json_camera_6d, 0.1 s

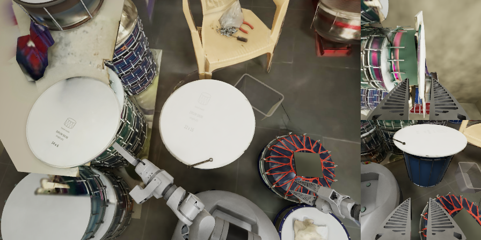R 536 314 1004, -43 -8 90, 58 -79 21, 42. L -228 108 816, -76 -55 35, -15 -38 -91, 53. Base. Camera 1204, -8 -32 -94
{"right": {"position": [0.536, 0.314, 1.004], "rotation": [-0.694, -0.608, -0.385, 0.577, -0.790, 0.207], "gripper": 0.042}, "left": {"position": [-0.228, 0.108, 0.816], "rotation": [-0.630, 0.748, -0.208, -0.145, -0.378, -0.915], "gripper": 0.053}, "base": [0.000, 0.000, 0.000]}

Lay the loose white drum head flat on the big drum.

{"right": {"position": [0.536, 0.314, 1.004], "rotation": [-0.694, -0.609, -0.383, 0.578, -0.789, 0.209], "gripper": 0.043}, "left": {"position": [-0.228, 0.109, 0.817], "rotation": [-0.630, 0.748, -0.208, -0.145, -0.378, -0.915], "gripper": 0.054}, "base": [0.000, 0.000, 0.000]}
